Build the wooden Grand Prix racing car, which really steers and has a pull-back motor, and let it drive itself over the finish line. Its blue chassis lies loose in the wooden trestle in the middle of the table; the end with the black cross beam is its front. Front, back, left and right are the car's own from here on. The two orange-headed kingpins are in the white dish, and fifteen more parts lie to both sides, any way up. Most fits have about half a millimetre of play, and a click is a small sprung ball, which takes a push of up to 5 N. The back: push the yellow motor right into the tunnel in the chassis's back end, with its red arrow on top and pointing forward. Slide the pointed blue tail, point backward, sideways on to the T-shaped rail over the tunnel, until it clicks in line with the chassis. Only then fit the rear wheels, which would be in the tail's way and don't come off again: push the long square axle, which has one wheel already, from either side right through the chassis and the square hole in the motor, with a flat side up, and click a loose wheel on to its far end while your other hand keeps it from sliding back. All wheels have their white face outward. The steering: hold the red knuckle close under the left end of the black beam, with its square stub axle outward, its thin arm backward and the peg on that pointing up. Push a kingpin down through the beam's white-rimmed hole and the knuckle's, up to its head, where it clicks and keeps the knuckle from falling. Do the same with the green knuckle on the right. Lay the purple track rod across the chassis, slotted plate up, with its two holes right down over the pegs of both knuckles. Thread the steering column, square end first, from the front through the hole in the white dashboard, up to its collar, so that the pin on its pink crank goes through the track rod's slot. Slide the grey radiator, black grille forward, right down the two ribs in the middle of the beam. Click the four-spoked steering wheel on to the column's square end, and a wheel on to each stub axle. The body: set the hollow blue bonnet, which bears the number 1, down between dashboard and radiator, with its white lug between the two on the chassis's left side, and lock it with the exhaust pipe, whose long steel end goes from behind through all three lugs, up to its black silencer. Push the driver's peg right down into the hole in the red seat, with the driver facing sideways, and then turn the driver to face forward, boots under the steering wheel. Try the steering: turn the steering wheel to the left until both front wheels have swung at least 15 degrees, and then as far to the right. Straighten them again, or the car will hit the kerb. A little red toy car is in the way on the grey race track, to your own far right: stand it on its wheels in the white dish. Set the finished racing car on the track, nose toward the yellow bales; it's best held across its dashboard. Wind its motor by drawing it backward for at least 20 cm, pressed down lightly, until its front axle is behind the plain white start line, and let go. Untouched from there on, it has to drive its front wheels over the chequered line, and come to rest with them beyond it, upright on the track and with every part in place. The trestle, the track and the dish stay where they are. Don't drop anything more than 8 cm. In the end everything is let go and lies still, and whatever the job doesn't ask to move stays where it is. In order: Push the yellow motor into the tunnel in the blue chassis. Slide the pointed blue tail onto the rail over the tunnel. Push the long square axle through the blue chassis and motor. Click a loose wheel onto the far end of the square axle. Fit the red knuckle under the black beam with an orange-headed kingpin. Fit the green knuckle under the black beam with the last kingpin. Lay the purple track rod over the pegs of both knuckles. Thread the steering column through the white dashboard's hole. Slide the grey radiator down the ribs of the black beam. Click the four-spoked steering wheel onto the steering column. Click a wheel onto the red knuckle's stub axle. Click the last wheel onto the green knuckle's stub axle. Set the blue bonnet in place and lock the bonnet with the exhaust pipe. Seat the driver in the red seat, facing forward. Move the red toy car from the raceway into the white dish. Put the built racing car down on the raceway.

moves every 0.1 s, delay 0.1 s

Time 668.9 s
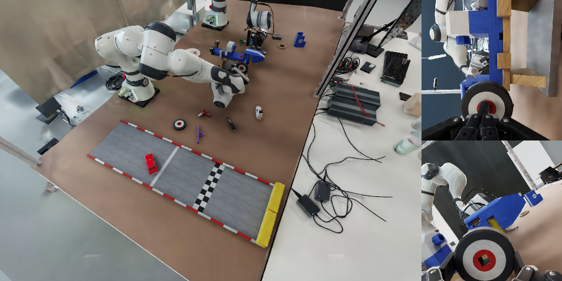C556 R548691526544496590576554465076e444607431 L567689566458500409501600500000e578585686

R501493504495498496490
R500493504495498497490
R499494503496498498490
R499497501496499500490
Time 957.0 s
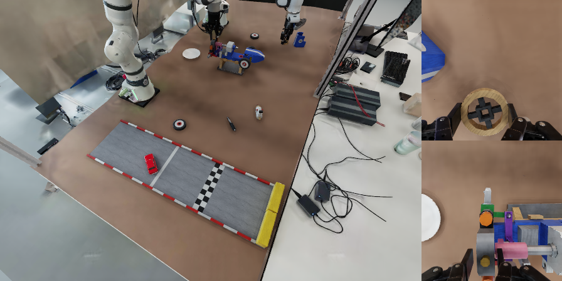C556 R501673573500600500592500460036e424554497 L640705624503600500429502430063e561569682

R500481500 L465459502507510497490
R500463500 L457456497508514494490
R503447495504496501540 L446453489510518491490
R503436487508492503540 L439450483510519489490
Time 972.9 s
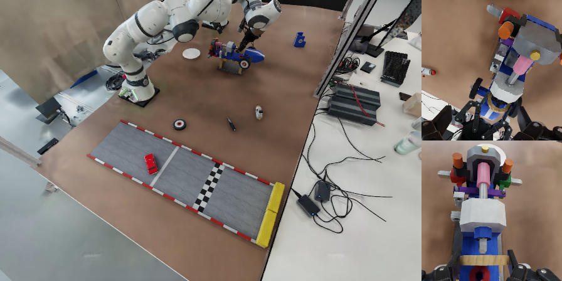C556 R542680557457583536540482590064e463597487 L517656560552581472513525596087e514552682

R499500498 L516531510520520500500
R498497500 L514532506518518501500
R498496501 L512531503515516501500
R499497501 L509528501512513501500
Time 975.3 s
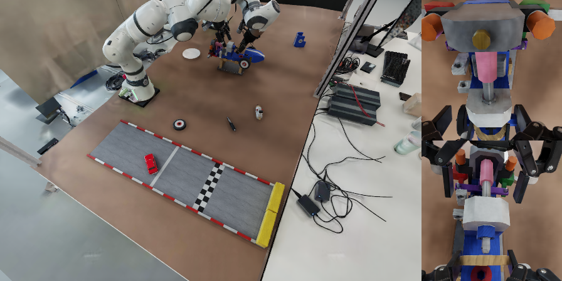C556 R541680556458584536538481590064e462595485 L526674561545587481540500592087e520556674

L500499502
L500499502
L500499503
L500499503
L500499503
L500499503
L500499503
L500499503
L500499503
L501499502
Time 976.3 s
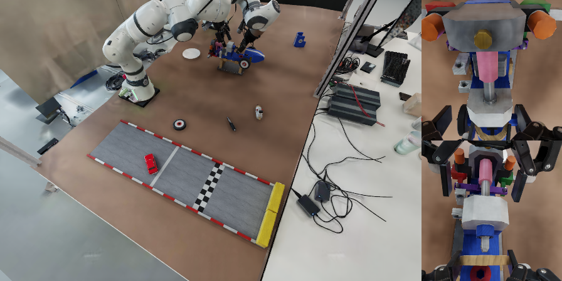C556 R541680556459584536539481590064e463596485 L526674561545587481540500592087e520556674

L501499502
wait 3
R499500500498500501490 L505504502
R498500501497500500490 L510509502
R496500501496499500490 L511513501
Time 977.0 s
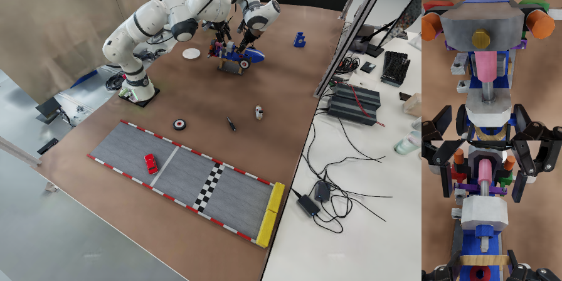C556 R541680556459584536539481590064e463596486 L527674561546587481539499592087e520556674

R496500500496499500490 L510516499
R496500499497499500490 L506514497
R497499497 L503515494
R498499495 L502516493
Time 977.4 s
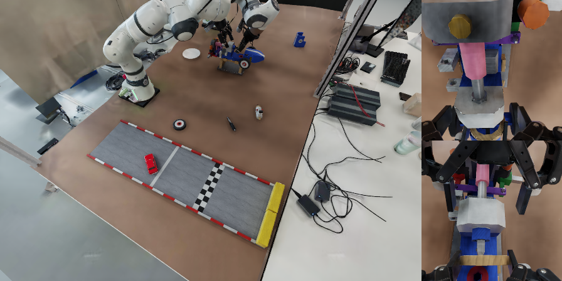C556 R541680558459585534539483591064e463596487 L530676563547586483539497592087e521557674

R498499495 L502517492
R498498495 L500515491498500502500
R498498496 L499513491498500502500
R498498496 L498510491497500502500
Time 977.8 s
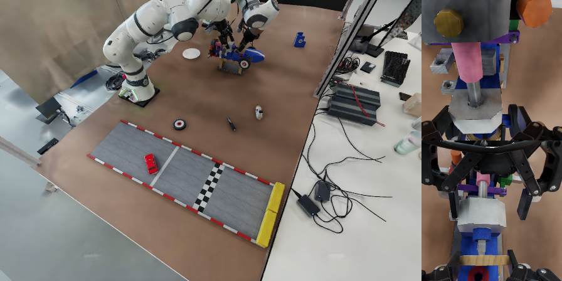C556 R541680557458585533539483591064e463596487 L532678563548586483539497592087e521557673

R499498497 L497508490497501502500
R499498498 L497507490497501502500
L497508491498501503460
L497507493499500502460
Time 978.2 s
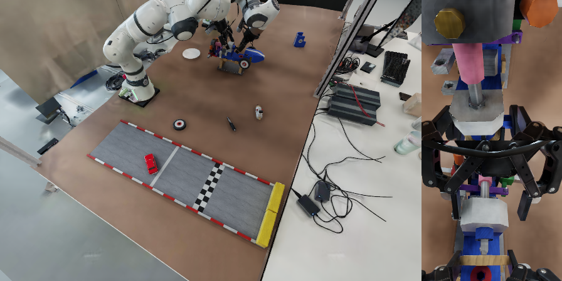C556 R541680556458585532538484591064e462595487 L531679562547586482539498592085e521558672

L498506495499500501460
R498501500 L498503497500500500460
R498501500 L501503501501499500460
L501503501501499500460
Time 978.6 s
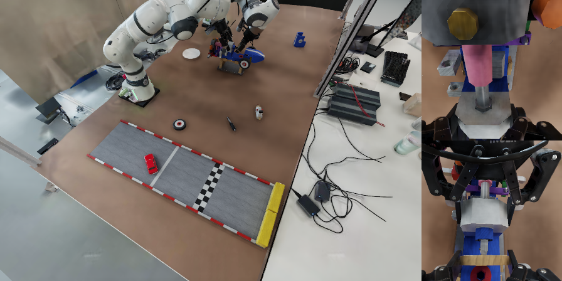C556 R541680556458585532538484591064e462595487 L531679560546587480539500592065e522558672

L501503501501499500460
L501503501
L501503501
L501503501
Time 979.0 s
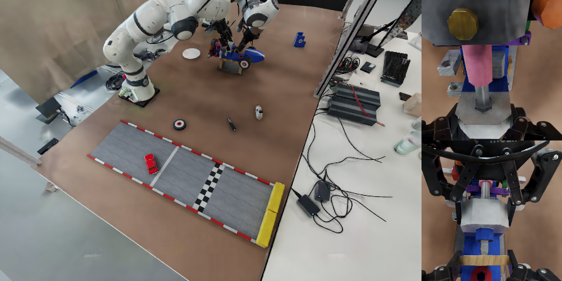C556 R540680557458585532538485591064e462595487 L531679560546587480539500592065e522558672

L501503501
L501503501
L501503501
L501503501
L501503501
L501506501
L501509501
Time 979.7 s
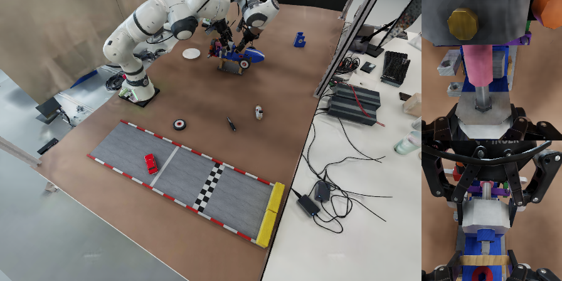C556 R540680556458585532538485591064e462595487 L531679560546587480539500592065e522558672

R501500502 L501511501
R501500502 L501511501
R501500502 L501511501
R501500502 L501511501
R501500502 L501511501
L501511501
L501511501
L501511501
L501511501
R499500501 L501511501
R497501502 L501511501
R494500503 L501511501
R491500504 L501511501
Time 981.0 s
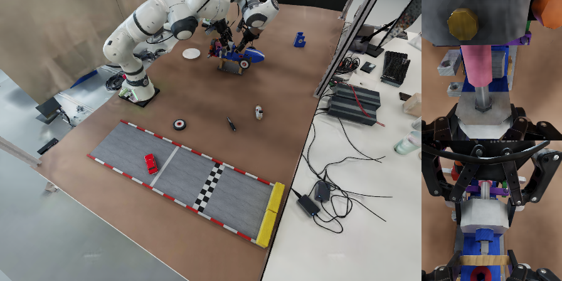C556 R540680557459585533538484591064e462594487 L531679560546587480539500592065e522558672

R492500503 L501511501
R489500504 L503510500
R486500505 L505510500
R486500505 L505510500
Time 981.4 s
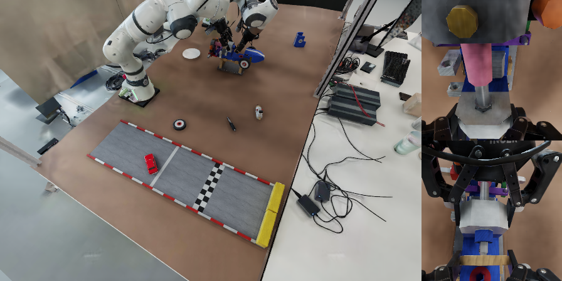C556 R540680557460586533538483591064e461593486 L531679560546587480539500592065e521558672

R484500506500499504490 L507509499501499499490
R481500508500499504490 L510509499
R482501508500499504490 L510509499
R480501509500499504490 L510509499
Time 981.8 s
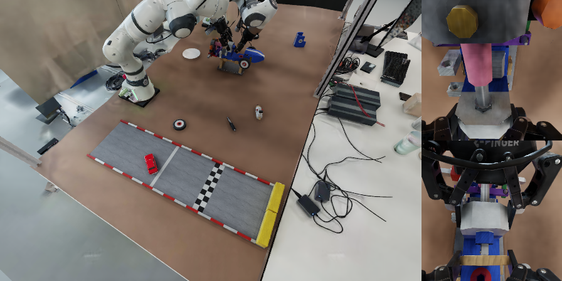C556 R539679557460586533538483591064e461591485 L531679560546587480539500592065e521558672

R480502510500499504490 L510509499
R482503510500499504490 L510509499
R485503509500499504490 L510509499
R488503508500500503490 L510509499
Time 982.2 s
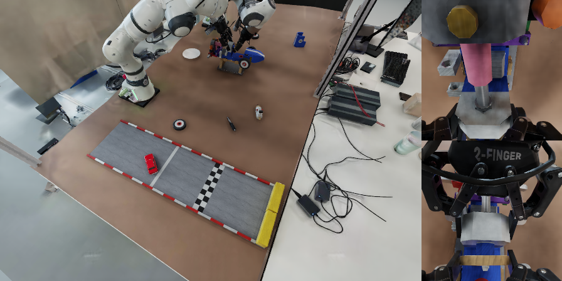C556 R536679558458585532537483591064e460590485 L531679560546587480539500592065e521558672

R488503508500500503490 L510509499
R488503508500500503490 L510509499
R488503508500500504490 L510509499
R488503508500500504490 L510509499
R488503508500500504490 L510509499
R488503508500500504490 L510509499
R488503508500500504490 L510509499
R488503508500500504490 L510509499
R494501504500500502490 L505504500500499500490
R500500500500500500490 L500500501500500500490
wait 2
R500500501500500500514 L500500501500500500516
R500500501500500500513 L500500501500500500516
R500500501500500500513 L500500501500500500516
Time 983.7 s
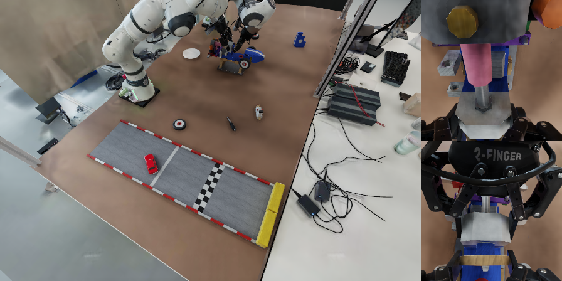C556 R536679558458585533538483591069e460590485 L531679560546587480539500592070e521558672

R500500500500500500507 L500500501500500500511
hold
hold
hold
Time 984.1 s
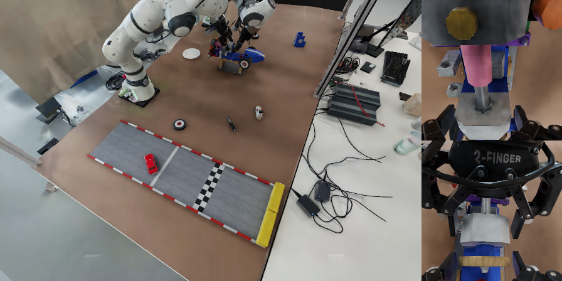C556 R536679558458585533538483591076e460590485 L531679560546587480539500592081e521558673

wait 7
R508486494 L493484504
R515471489 L485470508
R512460473498502500512 L479459512499495503474
R506454458497503501512 L476453518499489506474
R492465451494507501510 L481462522500486507477
R480476450493509502500 L485471521500485508487
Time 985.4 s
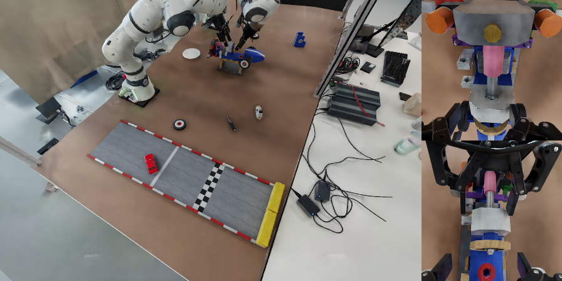C556 R541669550462586533540483590088e458586482 L525669560543588479533506594058e519555677

R469487453491511502500 L490482521500484508500
R471493468493509502500 L495492519501488506500
R469497470493511501500 L495495519501487506500
R468499470492513500500 L494495520501486507500
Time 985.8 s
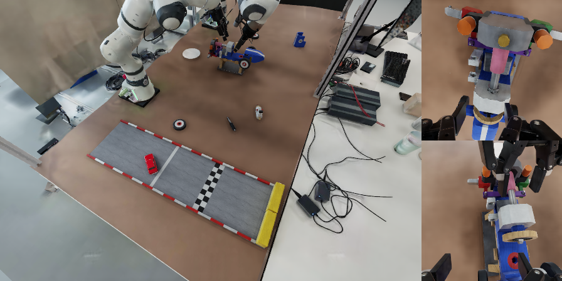C556 R535666537463588531548489587088e451577476 L522664563540590481522511597055e518553681

R465500465491515500500 L493493520501484508500
R463500460490517500500 L493491521501483509500
R462499458490518500500 L492490522501483509500
R462499458490518499500 L492490523500483509500
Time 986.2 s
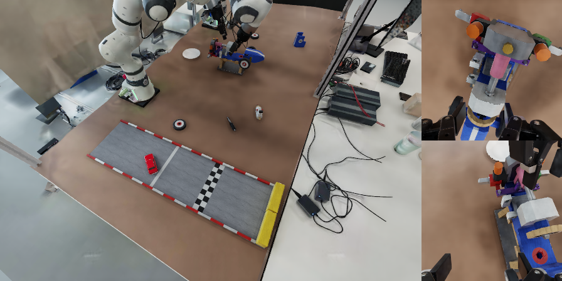C556 R528668527467590529560496580088e442567473 L520663565534593484506515599055e517552683

R462500459490518499500 L492492524500483509500
R462501459490518499500 L491493525500483509500
R464501460490518499500 L491493524500484509500
R465501460491519499500 L491494524500484509500
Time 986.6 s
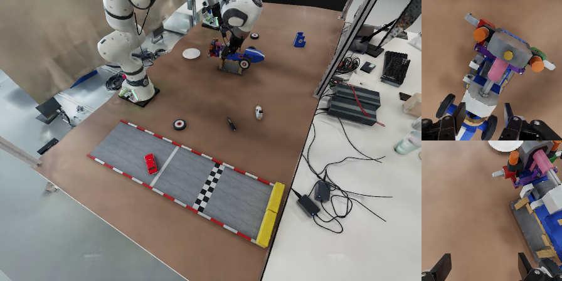C556 R518670515472592526572502570088e430558474 L519661568529595486489517598055e516550686

R465500460491519499500 L490495524500484510500
R467500462491518498500 L490496523499484510500
R467500462491519498500 L490497523499484510500
R468500463491519498500 L490497522498483510500
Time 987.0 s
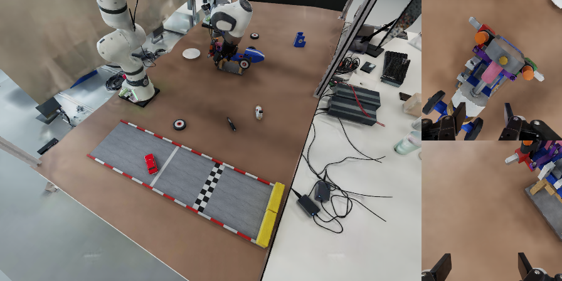C556 R509673503476594523582507556088e420552477 L517660573523597489473518595055e516549689

R469500465492518498500 L489498520498484510500
R469500465492519498500 L489499520497484510500
R470500464493519498500 L489500520497484510500
R471500466493519498500 L490501519497484510500
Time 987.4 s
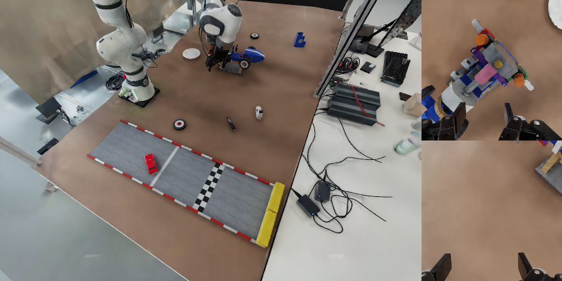C556 R500675491479596520591511541088e412548482 L515660576517598489457518589055e515548693

R472501466493519497500 L490501519497484510500
R472501466493519497500 L490502519497484511500
R473501468493518498500 L490502518497485510500
R473501468494519498500 L491503518497484510500
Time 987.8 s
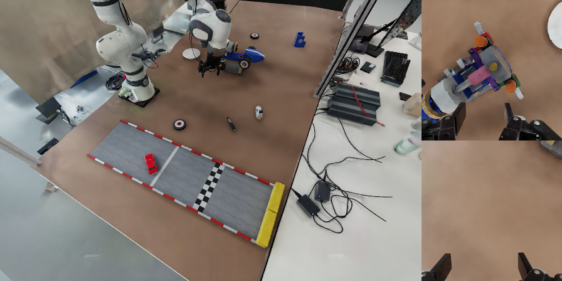C556 R492678480483597517596512524088e405546486 L513661580510599488443516580055e513547697

R473502467494519498500 L491504517497483510500
R475501469494518497500 L492505516497484510500
R475502468494519497500 L492506515497484510500
R475502468494520497500 L493507515497483510500
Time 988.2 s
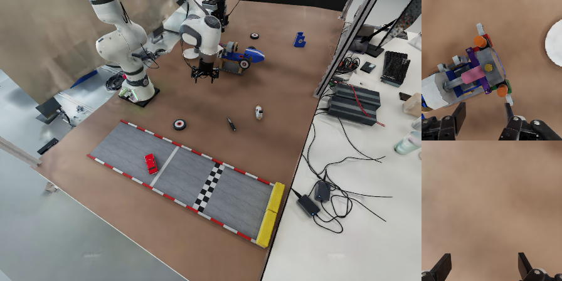C556 R483681469487598514599513506088e399545490 L511663583504599486430513570055e512546700

R477502470495518497500 L493507513497484510500
R476503469495519497500 L493509512496484510500
R476504468495519497500 L494510511496483510500
R478503471495518497500 L494509510497484510500
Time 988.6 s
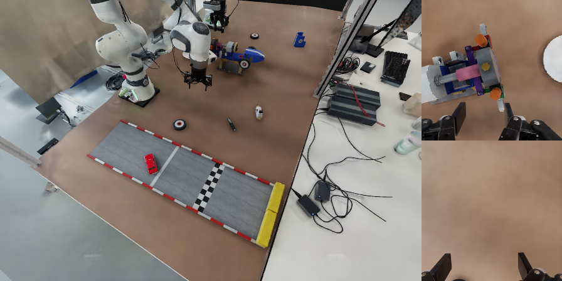C556 R475684459490599511599511488088e396545492 L510666585498598482419509558055e512546702

R477504470495519497500 L495511508497484510500
R477505468495520497500 L495512506497484509500
R479505470495518498500 L495512504497486509500
R478506468495519498500 L494516502498489507500
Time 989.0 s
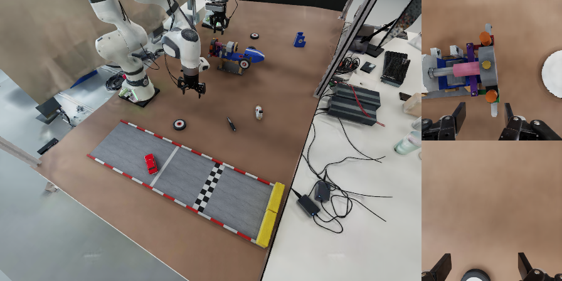C556 R467687450493599508595509470088e394545493 L509670586493597478411504545055e512546702

R478507467495519498500 L493519499499492505500
R479507468495518498500 L493520497500495504500
R478509467495518498500 L492516497500497504500
R478511466495518498500 L492511497500498503500
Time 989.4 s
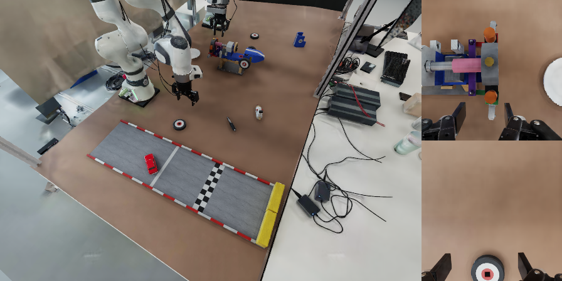C556 R460691441496600505588506453088e394545492 L509674587492597476408502540055e512546700

R479511467496517498500 L493507498500499503500
R481515469497515498500 L493504498
R484517472498512499500 L493503499
R488518476498510499500 L493502499
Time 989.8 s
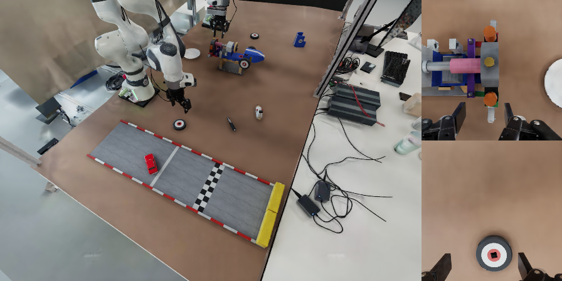C556 R452695432499600501580502440088e395545488 L509675586491597476408502540055e513546699

R492517480499508499500 L493502499
R495514483499506499500 L495502499
R499513487500504500500 L497501499
R502512491
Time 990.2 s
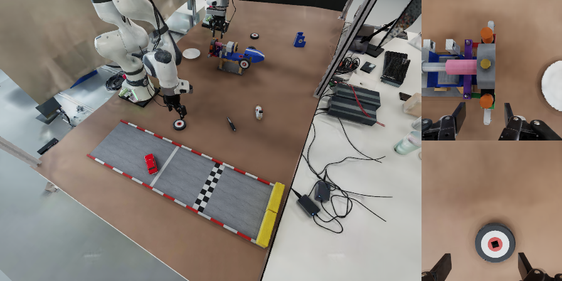C556 R448700427499600500576501435088e397545483 L507676586490597476408500539055e513546698

R504511493
R506511493
R506510493
R506510493500502499500
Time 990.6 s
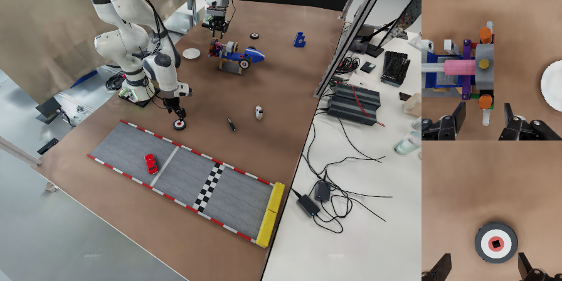C556 R447703427499600500576501435088e399546478 L507676586489597476408500539055e513546698

R506508493
R506505493
R506503493
R506501493
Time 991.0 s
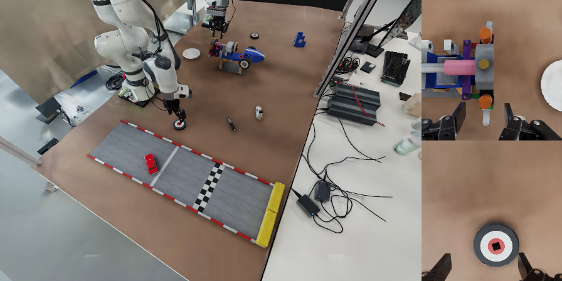C556 R447705427499600500576501435088e400546476 L507676586489597476408500539055e513546698

R507500493
R507499493
R507499493
R506499494
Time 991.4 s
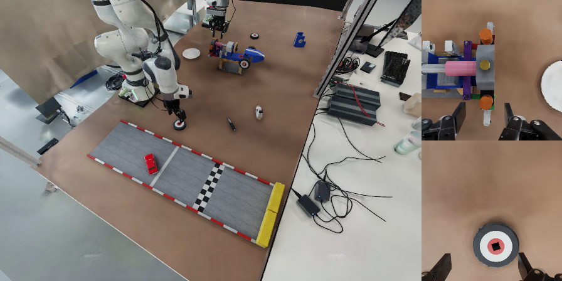C556 R447705426499600500575500434088e401546475 L507675586490596476408500539055e513546698

R505500495
R503500498
hold
hold
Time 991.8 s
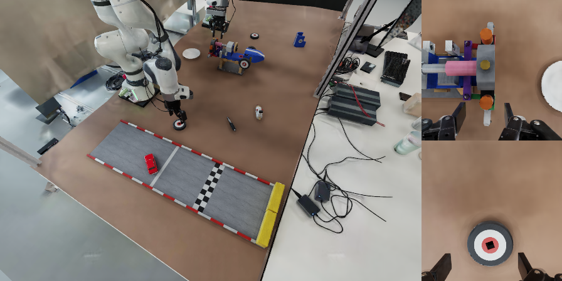C556 R449705425500600500575500434088e401547474 L507675586490596476408500539055e513546698

hold
hold
hold
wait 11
R501499499500494500500 L499507499500500500486
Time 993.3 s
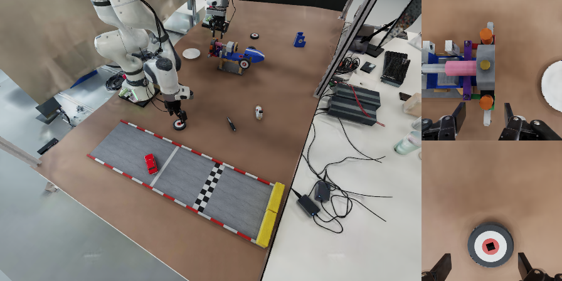C556 R449705425500600500575501434088e401547474 L507675586489596476408500539055e513546698

R502499499500488500500 L498514499500500500486
R502500499500482500500 L497518497500500500489
R502501498500478500500 L498519495
R502506497500477499500 L499519493
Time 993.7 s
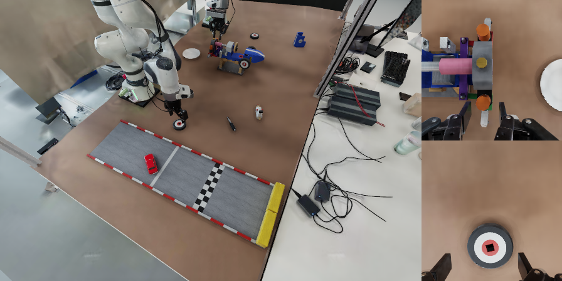C556 R449705426499600500583501444088e401547474 L506679587488597478408498540041e514547695

R503511496500478499500 L499518492
R503519496500484499500 L500513492
R503524497500489499500 L500507493
R505527497501494498500 L501503494
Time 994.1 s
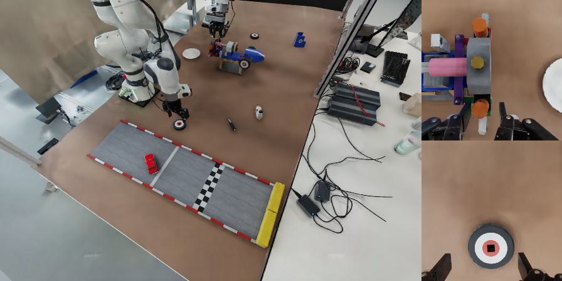C556 R448707425498600499591502459088e402547472 L506684586488597478409498541041e516548692

R507526497501497498500 L501500495
R509523497 L502499496
R509521497 L502500496
R509519498 L502500498
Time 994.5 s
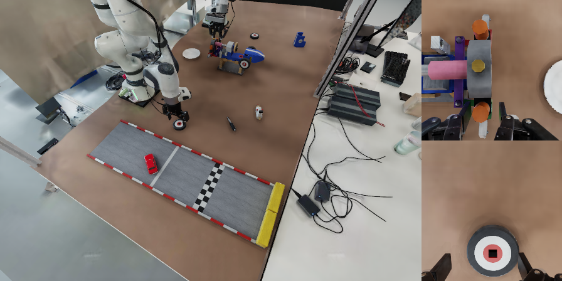C556 R448712425497600500592502461088e404549466 L506683585488597477408499540041e516549691

R509515498
R509515498 L501501501500499500460
R508515498 L501501502500500500460
R508513498 L501501502500500500461
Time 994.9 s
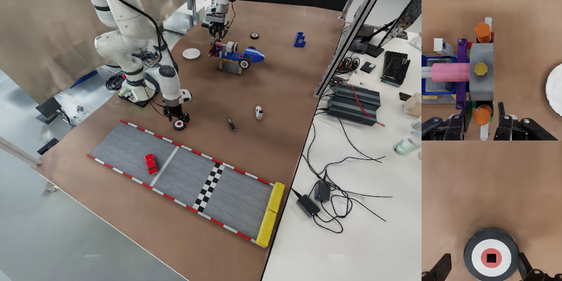C556 R448714425497600500592503461088e406550462 L506684584489597476408499539028e516549690

R507512499 L501501502500500500471
R508510499500500497500 L500501502500500500477
R507508499 L501501502500500500477
R507508499 L501501502500500500477
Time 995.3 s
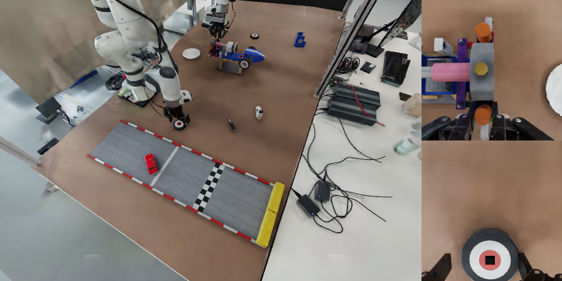C556 R448715425498600500592502461088e407551461 L506684584489596476408499539023e516549690

R506508499 L501501502
R505507499 L500501502
R504505499500500499460 L500501502
R502503499500500499460 L501501502
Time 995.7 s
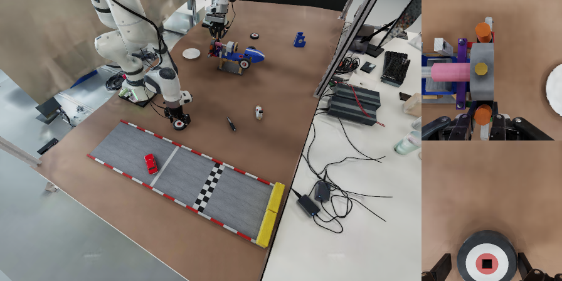C556 R450717425500600500592501461086e408552459 L506684584489596476408499539023e516549690

R501500499500500500460 L501501502
R500499500500500500460 L501501502
R500499500500500500460 L500501502
R500499500500500500460 L501501502
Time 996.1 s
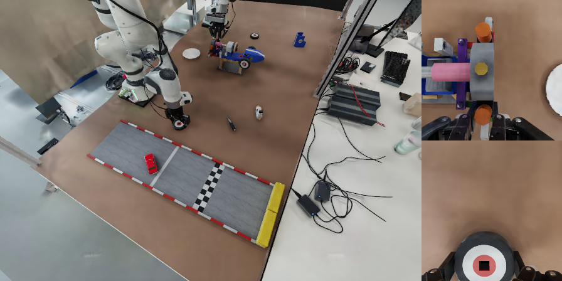C556 R450717425500600500592500461076e408552458 L506684584489596476408499539023e516549690

L501501502
L501501502
L500501502
L500501502
L501501502
L501501502
L501501502
L500501502
L500501502
L501501502
L501501502
L501501502
R501482502 L500501502
R502465504501501500490 L500501502
R505454519506505502490 L501501502
R504446533511507505490 L501501502
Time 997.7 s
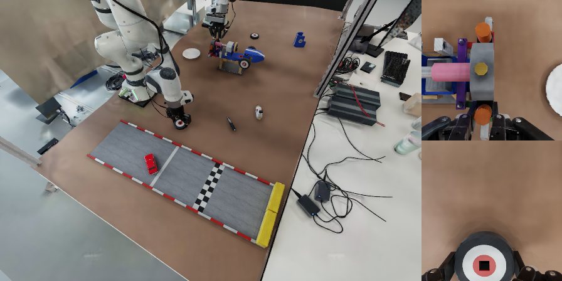C556 R453714426501600503591500458076e406551463 L506684584489596476408499539023e516549690

R504450543515510507490 L501501502
R505457548517511508490 L500501502
R502470536513508505490 L500501502
R504476538514509505490 L501501502
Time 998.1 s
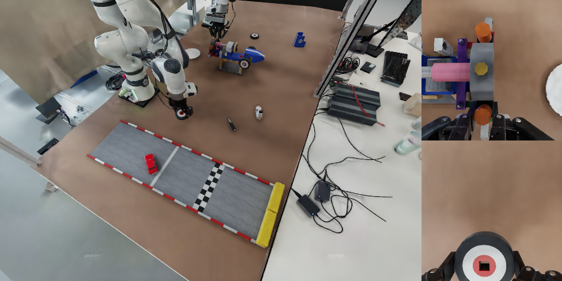C556 R455703437495598517586513450076e403547475 L506684584489596476408499539023e516549690

R506479543516511506490 L501501502
R506482536514509505490 L501501502
R510481539515510505490 L500501502
R512480544517512505490 L500501502
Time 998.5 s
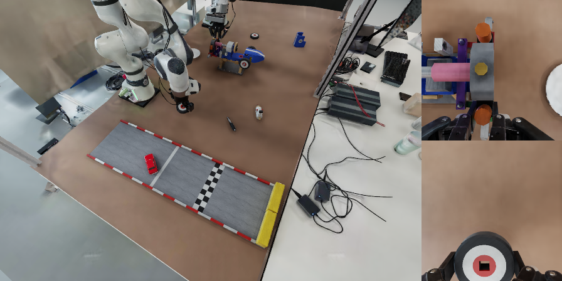C556 R456699446492595530579524444076e402546477 L506684584489596476408499539023e516549690

R509483538514510504490 L501501502
R512483541515511504490 L501501502
R513483546517512505490 L500501502
R511485539515509504490 L500501502
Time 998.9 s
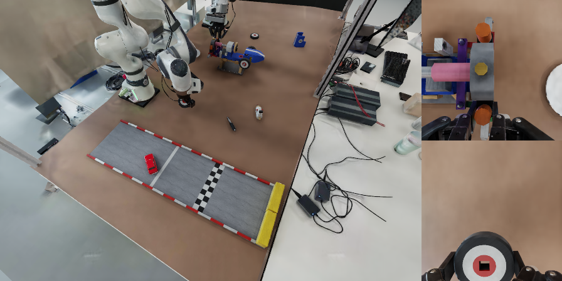C556 R459696456492590543571535439076e403547477 L506684584489596476408499539023e516549690

R514485542517510504490 L501501502
R515484546519512505490 L501501502
R513485539516510504490 L500501502
R515485542517511504490 L500501502
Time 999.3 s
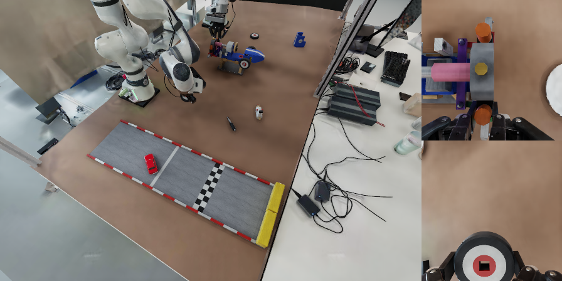C556 R461694466493583556562547438076e404547475 L506684584489596476408499539023e516549690

R517484546518512504490 L501501502
R514485539515509503490 L501501502
R515484543516510504490 L500501502
R517483547518512504490 L500501502
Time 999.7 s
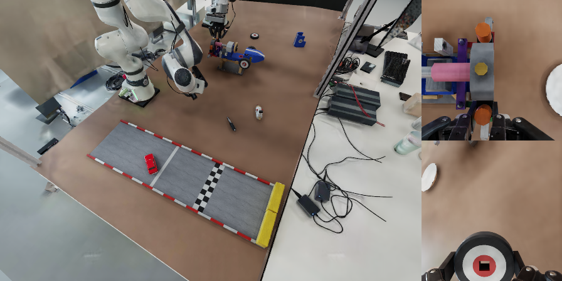C556 R464693475496575566553558438076e406548473 L506684584489596476408499539023e516549690

R514484539515510503490 L501501502
R515484542517510504490 L501501502
R516483546519512504490 L500501502
R515484539516509503490 L500501502
